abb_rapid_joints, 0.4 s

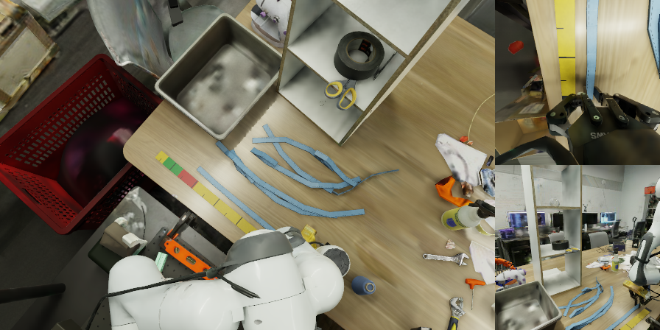R joints -38 39 1 -138 -10 178 61, 368 -268 14, -1 0 -100, 100 1 -1, 19. Camera 224 -94 1320, 19 15 -97, 64 -77 1
MoveAbsJ [-38.4,38.9,0.6,-138.0,-10.0,178.4,61.5], vmax, fine, tool0;
g_MoveTo 18.8;

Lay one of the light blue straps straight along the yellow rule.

MoveAbsJ [-38.8,38.6,0.9,-137.9,-10.2,178.0,61.4], vmax, fine, tool0;
g_MoveTo 0.0;
